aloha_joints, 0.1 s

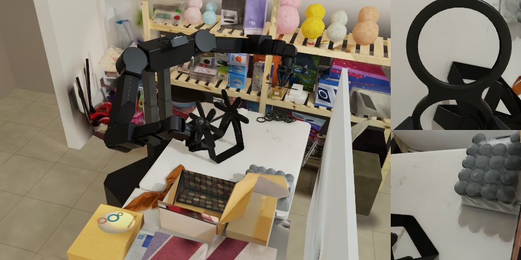R joints -41 33 22 -92 -83 7 76, 612 -149 331, 28 79 -54, 68 -56 -48, 85. L joints 31 -74 -16 99 101 40 -89, 490 440 342, 20 -42 -88, 34 -81 47, 51. Torso joints 80. Base. Camera 1568 -966 1233, -65 51 -56, 62 79 0
[0.549, -1.299, -0.286, 1.730, 1.761, 0.701, -1.555, 0.51, -0.714, 0.569, 0.384, -1.614, -1.457, 0.126, 1.333, 0.85, 0.080, 0.000, 0.000, 0.000]

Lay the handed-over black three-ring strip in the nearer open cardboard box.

[0.679, -1.221, -0.318, 1.735, 1.815, 0.649, -1.538, 0.40, -0.722, 0.548, 0.413, -1.614, -1.548, 0.137, 1.253, 0.85, 0.080, 0.000, 0.000, 0.001]
